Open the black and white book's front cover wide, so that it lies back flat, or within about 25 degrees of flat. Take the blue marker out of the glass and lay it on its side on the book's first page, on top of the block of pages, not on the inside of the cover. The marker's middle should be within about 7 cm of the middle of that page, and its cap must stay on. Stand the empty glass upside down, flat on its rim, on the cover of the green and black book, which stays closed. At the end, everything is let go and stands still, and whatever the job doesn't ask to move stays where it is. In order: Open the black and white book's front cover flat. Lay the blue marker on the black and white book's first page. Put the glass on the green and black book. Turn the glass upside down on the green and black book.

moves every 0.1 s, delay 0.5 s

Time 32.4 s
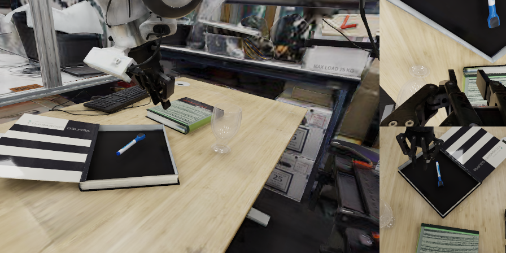C525 R488551395531590532428500569032e570429367

R550483520500516503500
R550491520500516503500
R548499518501515503500e523479492
R544505516501514503500e519483492
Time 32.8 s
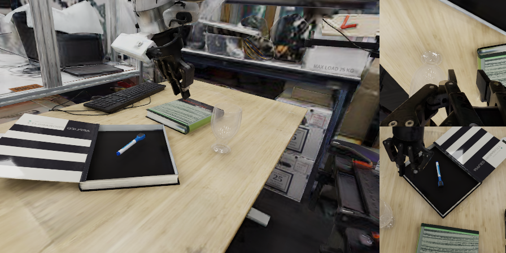C525 R500545402533591525439500579032e578420368

R539509512501511502500
R531510508501509502500
R525509505501507501500
R521508504501507501500
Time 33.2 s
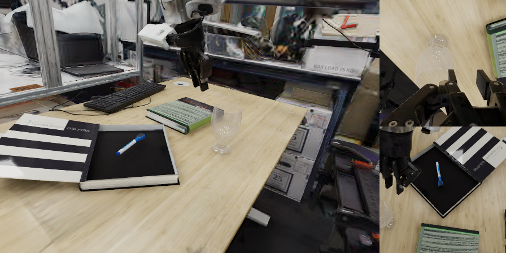C525 R512542409533593517451501587032e586414369

R518506504501506501500
R515504503502505501500
R514503503502505501500
R513503502502504501500
